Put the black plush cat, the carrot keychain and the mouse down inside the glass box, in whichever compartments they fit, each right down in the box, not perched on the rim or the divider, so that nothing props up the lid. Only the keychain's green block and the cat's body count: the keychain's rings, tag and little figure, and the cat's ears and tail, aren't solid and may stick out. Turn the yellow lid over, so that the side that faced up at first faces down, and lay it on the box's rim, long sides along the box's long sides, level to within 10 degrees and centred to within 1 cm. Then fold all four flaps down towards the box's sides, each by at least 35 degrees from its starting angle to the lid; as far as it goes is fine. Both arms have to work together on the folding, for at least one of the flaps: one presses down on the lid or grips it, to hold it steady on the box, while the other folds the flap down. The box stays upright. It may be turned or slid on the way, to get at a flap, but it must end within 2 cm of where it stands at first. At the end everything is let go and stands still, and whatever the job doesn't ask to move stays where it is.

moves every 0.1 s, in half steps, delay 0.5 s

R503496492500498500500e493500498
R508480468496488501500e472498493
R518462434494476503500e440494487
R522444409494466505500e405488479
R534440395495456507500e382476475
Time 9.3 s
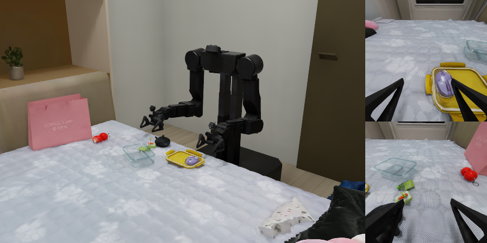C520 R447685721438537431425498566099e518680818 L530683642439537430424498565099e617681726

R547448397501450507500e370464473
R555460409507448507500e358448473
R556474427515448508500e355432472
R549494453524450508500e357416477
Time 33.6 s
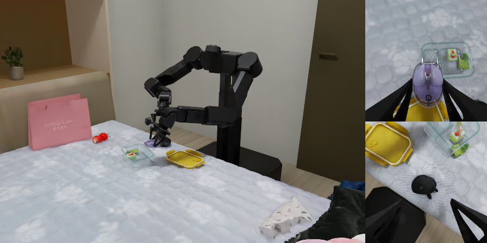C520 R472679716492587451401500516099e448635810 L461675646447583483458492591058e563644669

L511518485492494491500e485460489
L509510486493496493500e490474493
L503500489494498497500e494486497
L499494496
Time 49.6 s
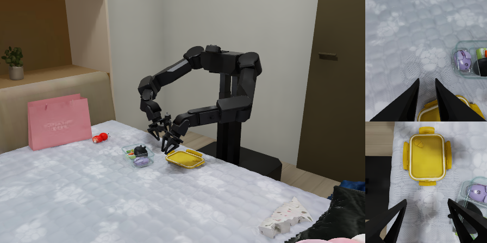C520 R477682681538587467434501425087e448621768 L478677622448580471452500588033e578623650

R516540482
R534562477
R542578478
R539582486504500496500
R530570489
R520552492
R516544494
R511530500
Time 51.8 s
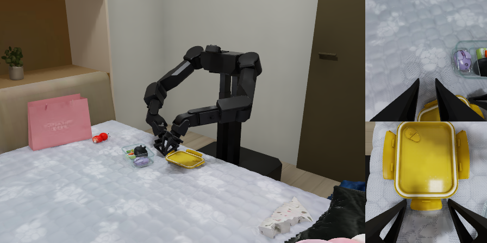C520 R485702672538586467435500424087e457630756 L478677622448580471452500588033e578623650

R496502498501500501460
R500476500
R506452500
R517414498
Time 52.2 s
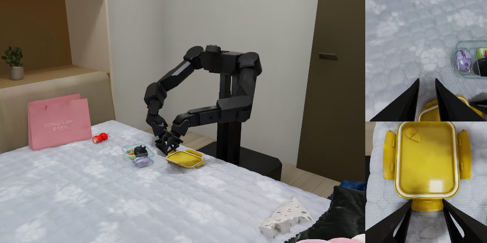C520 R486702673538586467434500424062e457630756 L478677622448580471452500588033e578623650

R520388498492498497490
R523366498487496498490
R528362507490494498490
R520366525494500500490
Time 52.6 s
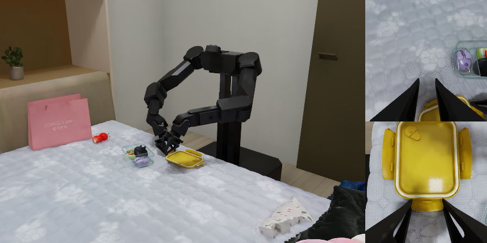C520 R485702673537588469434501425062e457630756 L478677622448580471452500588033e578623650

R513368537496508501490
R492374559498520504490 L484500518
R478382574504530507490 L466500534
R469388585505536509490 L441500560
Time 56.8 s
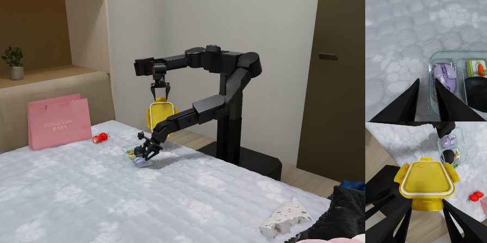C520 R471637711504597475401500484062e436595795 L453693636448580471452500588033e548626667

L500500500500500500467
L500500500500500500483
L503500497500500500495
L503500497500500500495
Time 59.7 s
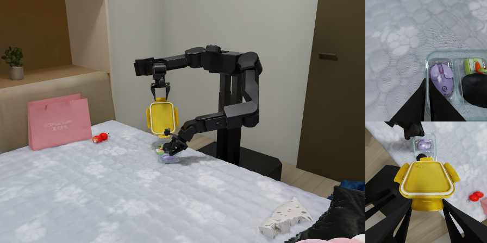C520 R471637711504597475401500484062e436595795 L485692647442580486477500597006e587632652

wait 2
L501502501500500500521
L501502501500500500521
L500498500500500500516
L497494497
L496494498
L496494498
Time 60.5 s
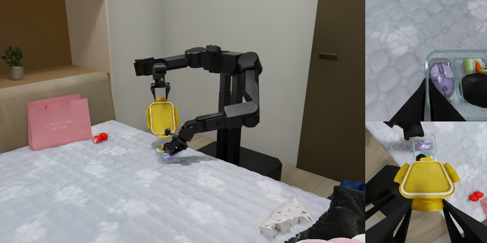C520 R471637711504597475401500484062e436595795 L486693648442580486478500597008e588632652

L496496498
R499500493 L497470500
R499500487 L500446500
R501500480e501468480 L509406516490506512521
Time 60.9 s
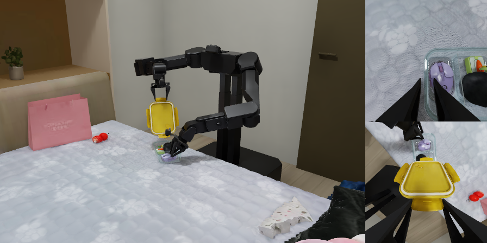C520 R471637711504597475401500484062e436595795 L486693648442581487478500598025e588632652

R503500473e503456473 L519382529476512522521
R496494471 L541382563468522527511
R496494469 L547388584462526532500
R498500472e504464469 L556398603462530532500
R497500470e507454469 L562408606463530528500
R493494471 L559412603466528525500
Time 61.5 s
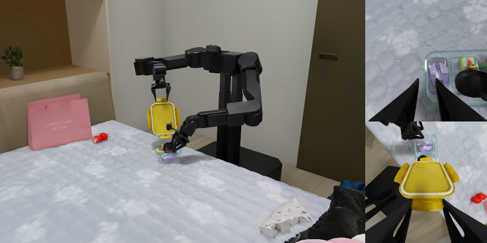C520 R472637710506596474401501483062e436593794 L488683649440578483479506598039e592629650

R496496471 L552408599468526527500
R498500472 L521410606482526516500
R497500470e510464469 L495418610496524504500
R497498473e510456472 L468418589498520504500
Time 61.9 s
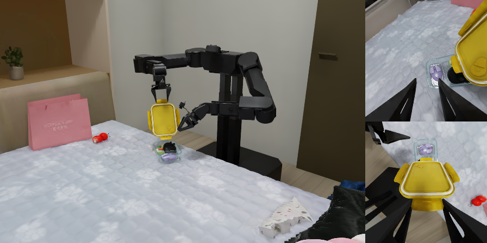C520 R473637706506596474401502483062e437588789 L498659661422555471489533594045e606624648

R490494480503502506490 L456426579504518504500
R493496487 L473462541503508503500
R496500493 L485478514500504506500
R497498494 L494492503
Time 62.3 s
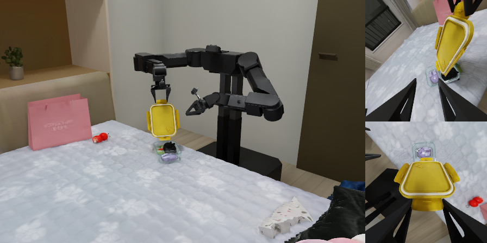C520 R473637701506596474401502484062e438584785 L507643678412540474498550586045e611621647

R497498494 L496496498
R497498494 L496494498
R497498494 L496494498
R497498494 L497496497
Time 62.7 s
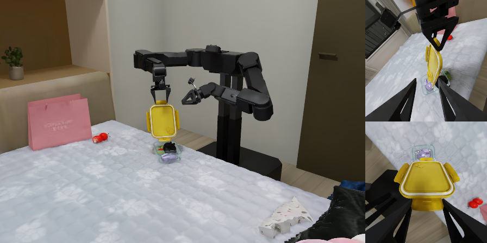C520 R472637698505597475401501484062e439580782 L501633690410540483505549587045e600620646

R499498496
hold
hold
hold
hold
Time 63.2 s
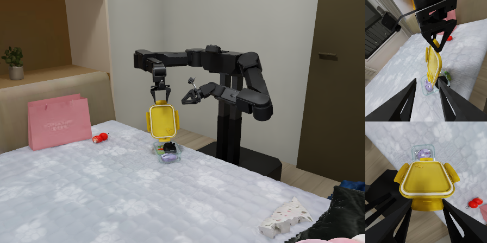C520 R472637698505597475401501484062e439580781 L501633690410539483505549587045e600620646

hold
L491512514496494504500
L480524526494486508500
L466558558498488507500
L459574562495486507500
L453568535500490500500
L449554512502494496500
L459530488497494500500
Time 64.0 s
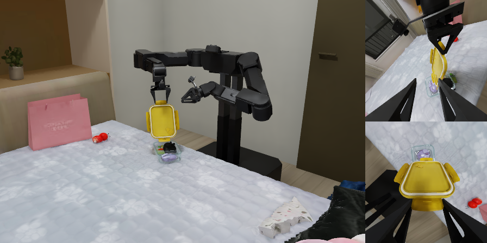C520 R472637698504597475401500484062e439579781 L500630689409533476497554584045e597622647

L468522486
L483516496
L493508501
L497502503
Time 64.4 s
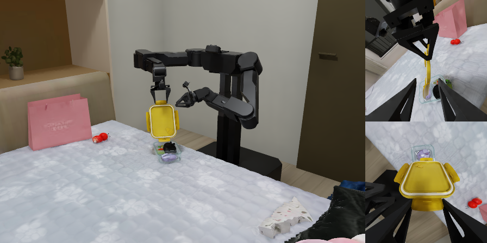C520 R472637698504597475401500484062e439579781 L492639698409527469488554583045e583636655

L498502504
L498502504
L497502503
L499504501
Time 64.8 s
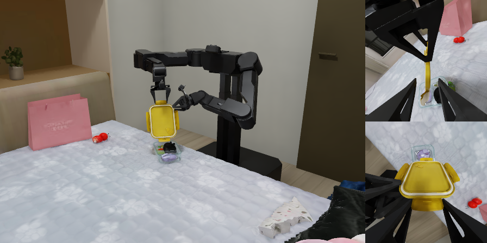C520 R472637698504597475401500484062e439579781 L487643696410527467486555582045e581637656

hold
hold
hold
L501500501501500499460
L500500500501500499460
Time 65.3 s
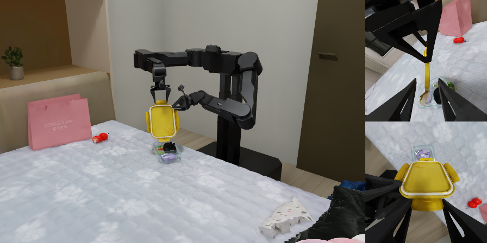C520 R472637698504597475401500484062e439579781 L487643696410527467486555582045e581637656

L500500503500502500470
L501500501500500500490
hold
hold
hold
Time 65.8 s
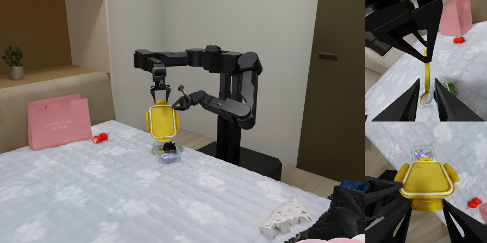C520 R472637698504597475401500484062e439579781 L487643696410527467486555582020e581637656

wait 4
R500500503500500500521
R500500503500500500521
R501500501500498500519
hold
hold
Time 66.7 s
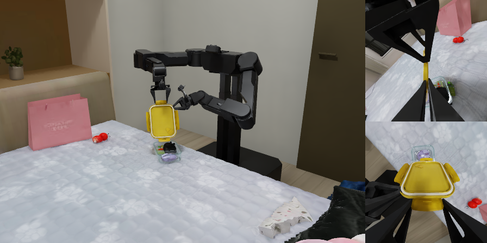C520 R472636697504597475401500484062e439579781 L487643696410528467487555582004e580637656

hold
hold
R500490503
R500480506
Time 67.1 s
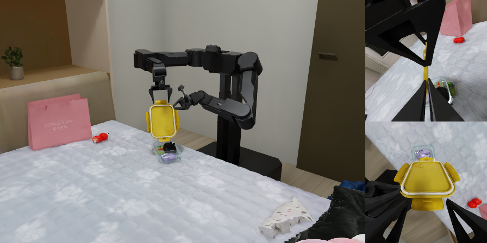C520 R472637697504597475401500484081e439579781 L487643696410527467486555582004e580637656

R497466508
R494454508e503454519
R492466521492498500500e500462538 L507492490517500504497
R487486533487496501500 L516484479534500507497
R487524545489496497500 L531472463546498512497
R491546543489494497500 L542474454557498512497
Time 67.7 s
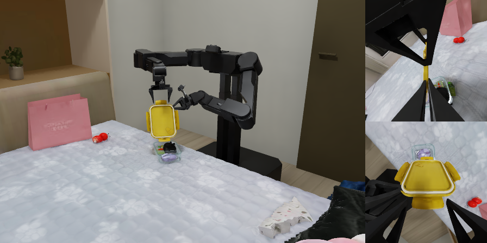C520 R472635698504597476401501484081e439578781 L487643696410527467486555582004e581637656

R494554541489492497500 L546474450559496514497
R494552541490492495500 L545474451557496515497
R491552535489494497500 L545486451557496515496
R494556529486494497500 L546498447556494514496
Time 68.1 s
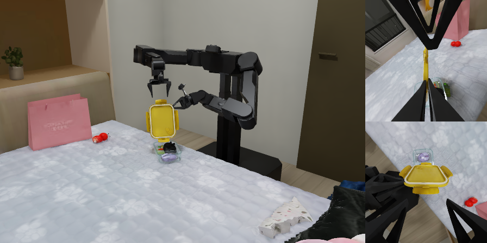C520 R470629701506595469402500483081e438574788 L487642694409531473486539591004e585637656

R503562521487490495460 L549516441556492511497
R505564514489490494460 L551530440556494511496
R509560498489490494460 L552554433556492508496
R506556489487492495460 L556574427558490507497
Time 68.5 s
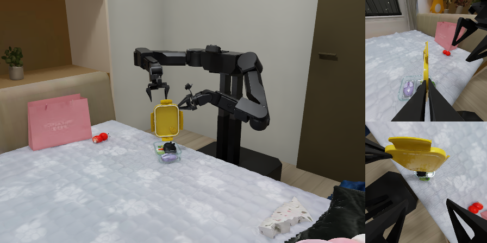C520 R468636707509591461402501478081e437579798 L494640686407533486485499599004e601638655

R502552476490494495469 L555586433558490504497
R507552472492492494486 L557596437559490503497
R512548462489490497500 L556598443559492505496
R513548464492492497500 L558604444559492503496
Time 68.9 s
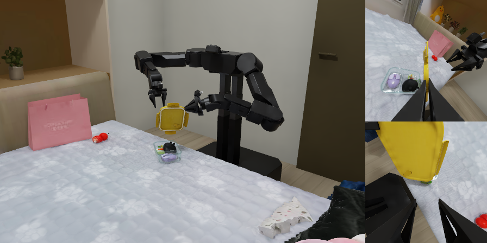C520 R470648709517585450405500469039e436587804 L504641679403525504490448585004e623643661

R511548465493494495500 L557610450559492503497
R512546462492492497500 L554606458559494505497
R508542471493494498500 L541596471551494502497
R505536479496496498500 L529580481538494500496e496546552
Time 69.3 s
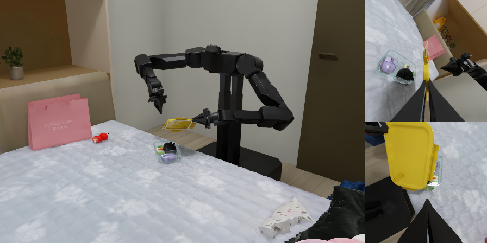C520 R472656704524578442407501463000e436593801 L514654671402513512496416553004e638646670

R502522490 L515540489520496501496e497534538
R499514496 L502512493508494503496
R499508499
R499508499
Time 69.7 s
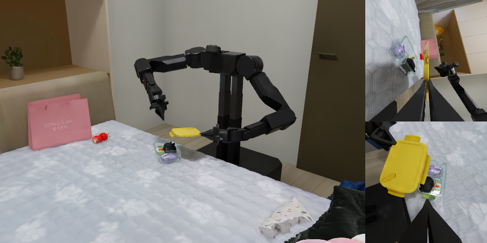C520 R475663697530573438410500457000e436598795 L525672663401502514500401513004e643650678

R499508499 L500496497
R500508500 L500496497
R501506501
hold
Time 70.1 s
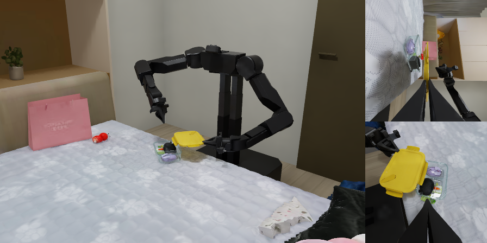C520 R476665695531571437410500456000e437600792 L528680662401500512500400500004e643655683

hold
hold
L478502496499500499497
L457504491
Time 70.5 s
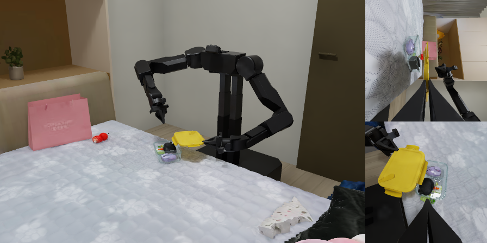C520 R476666695531572438410500456000e437601792 L528680662401500512500400500004e643655683

L428504490497500497497e436542507
L415514493e421550515
L410506488501496501497
L413508479
L420512481497498497497
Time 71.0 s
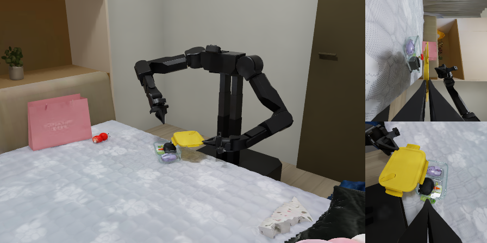C520 R476666695531572438410500456000e437601792 L527680661401501512499400500004e643655683

L425526490499498493497e423522502
L447536505e441524516
L471534504
L495534494
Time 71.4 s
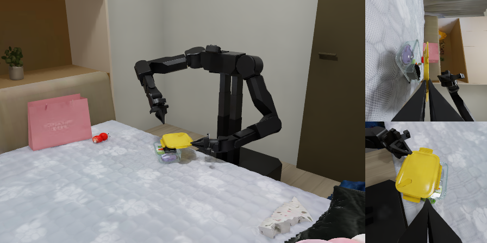C520 R476666695531572438410500456000e437601792 L512681659401502512498400502004e629663684

L500530492
L500516497
L497506500
L496504501
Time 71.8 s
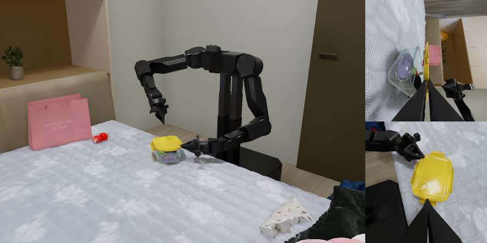C520 R476666695531572438410500456000e437601792 L498684656401504511497400504004e615666683

L497504503
L497504503
L497504503
L497504503
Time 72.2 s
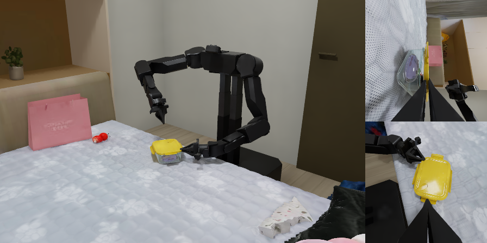C520 R476666695531572438410500456000e437601792 L498688655401505510496400504004e613667684

L497504503
L500504503
L500502503
hold
R505514479496494498500 L503502503
R509528459493490495500 L504502504
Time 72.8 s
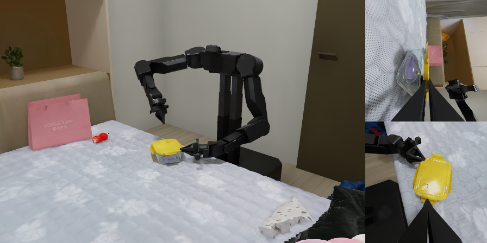C520 R476666695531572438410500456000e437601792 L498688655401505510496400504004e613667684

R510550437492488494500 L504502504
R508558425489486494500
R499564431493490495500
R493562439494494497500
R489554464
R484550482500502500500
R490542498 Le501506510
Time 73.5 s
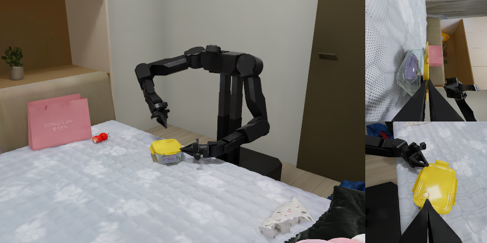C520 R480672686541565436416500446000e439605783 L498688655401505510496400504004e613667684

R486540499 Le500506511
R497528500
R500522500
R501520501
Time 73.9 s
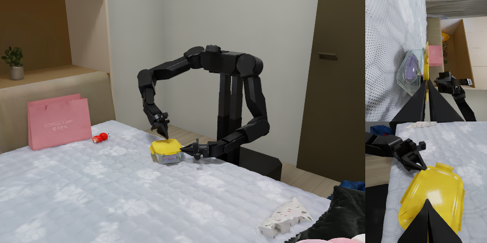C520 R482682676547561436419500441000e444612770 L498688655401505510496400504004e613667684

R501520501
R501518504
R501518504
R503518506
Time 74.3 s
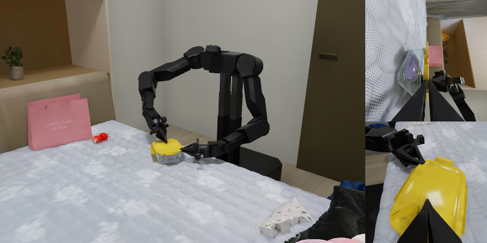C520 R480687675547560435419500441000e445615768 L498688655401505509495400504004e613668685

R501518504
R501518504
R500518506
R501518507
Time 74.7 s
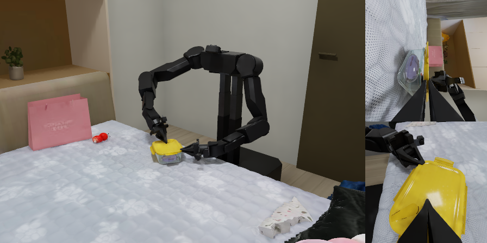C520 R480688675547560435419499441000e445615768 L498688654401505509495400504004e613668685

R503518506
R501518504
R503518506
R503518506
R501518507 L499498501500498500514
R501518507 L499498501500498500507
R503516506 L499494501
R501514504
R501514504
R501514504
R503514506 L507496499
R503514506 L517496498
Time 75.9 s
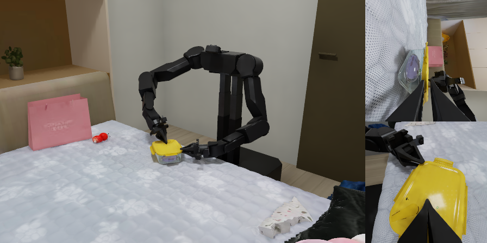C520 R480688675547560435419499441000e445615768 L498688654401506509495400504012e613668685

R503514506 L531498496
R500514506 L541498495
R498514507 L545478484475512496500
R495514507 L547460468449522492500
R494512508 L535448452434524490500
R493510507 L515438448430524491500
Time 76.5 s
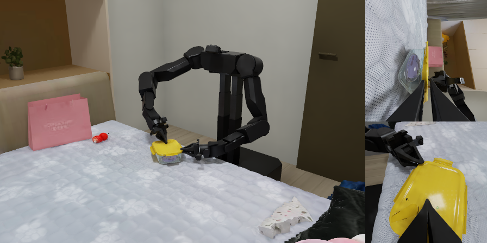C520 R480688675547560435419499441000e446615768 L499689655400505508495400503011e613668686

R494510508 L493460463435528492489
R494510508 L484486471437528487489
R494510508 L472504461438524486500
R495510507 L471510453437522487500
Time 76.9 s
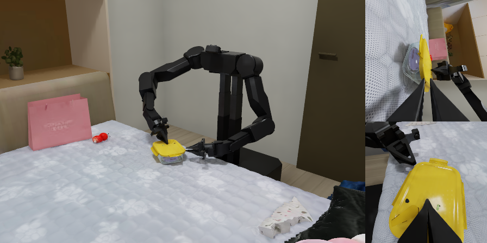C520 R481688675547560435419500441000e446616767 L507687656403512519492403525011e620664682

R495510507 L467514452438522486500
R495510507 L464512457440522487500
R494510508 L458508460440522487500
R494510508 L455506468440524487500
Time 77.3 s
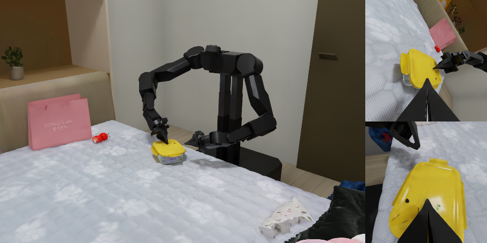C520 R481688675547560435419500441000e446616767 L504679653408527529498424565000e618656671

R494510508 L463504471451520491500
R495510507 L473500473466514493500
R495510507 L493506477480506493500
R495510507 L502504482
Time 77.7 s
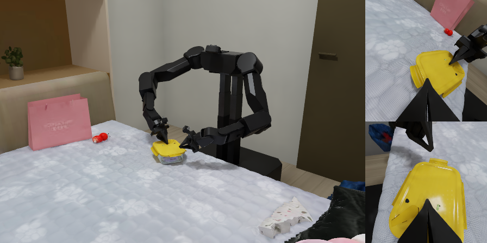C520 R481688675547560435419500441000e446616767 L496681646419552527511469594000e606647661

R494510508 L506506483
R493510507 L506504483
R495510507 L506504483
R494510508 L505502485
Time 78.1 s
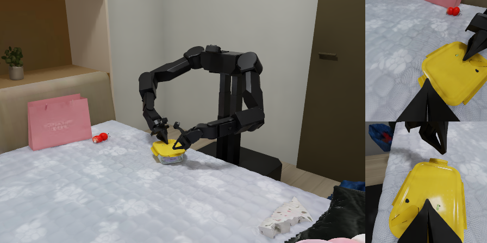C520 R481688675547560435419500441000e446616767 L489682644425563520525500597000e597641656

R494510508 L506502486
R495510507 L505500490
R495510507 L503500494
R494510508 L502500496
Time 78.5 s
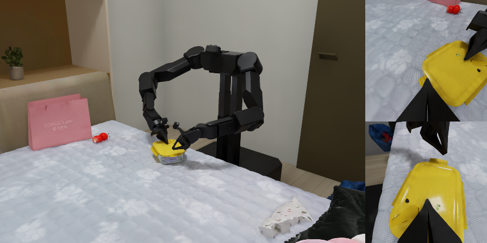C520 R481688675547560435419500441000e446616767 L488682644425564519526500597000e596640656

R494510508
R495510507
R495510507
R494510508
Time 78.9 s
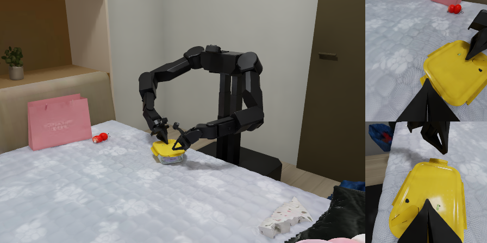C520 R481688675547560435419500441000e446616767 L489682643426564519525500597000e596640656

R494510508 L511510503
R495510507 L522518507
R495510507 L532530506
R494510508 L536542507
R494510508 L524540505
R495510507 L513534502
R495510507 L506532503
R495510507 L503538506
R493510507 L501536516
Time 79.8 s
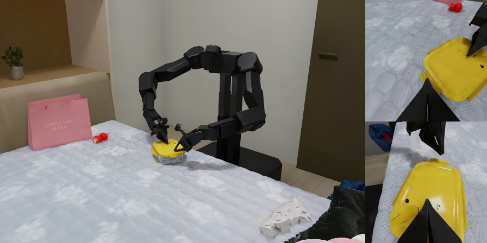C520 R481688675547560435419500441000e446616767 L492685642425564518524501597000e598640656

R494510508 L496534525
R493510507 L494528532
R494510508 L494520529
R494510508 L496514522
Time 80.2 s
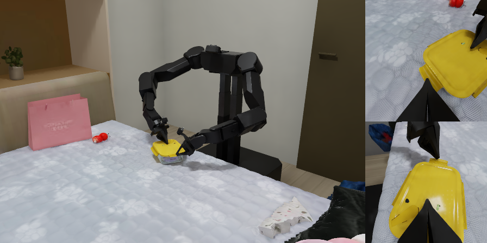C520 R481688675547560435419500441000e446616767 L494689642425564518524502597000e600641657

R494510508 L496510517
R495510507 L496508517
R495510507 L496508517
R495510507 L496508517
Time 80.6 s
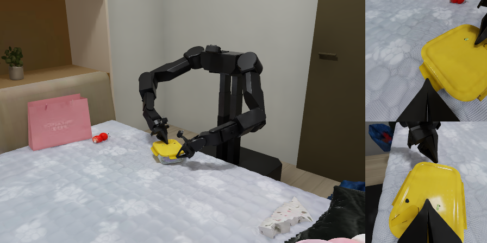C520 R481688674547560435419500441000e446616767 L494693642425564517524502597000e599643658

R494510508 L496508517
R494510508 L498508515
R495510507 L500504508
R495510507 L500502506
R494510508
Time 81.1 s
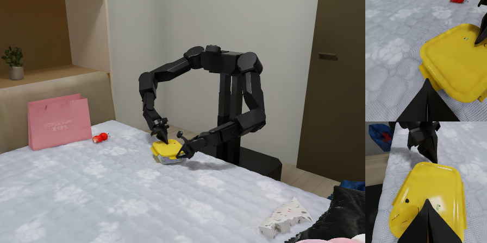C520 R481688674547560435419500441000e446616767 L493694643425564517524502597000e599643658

R494510508
R494510508
R495510507
R495510507
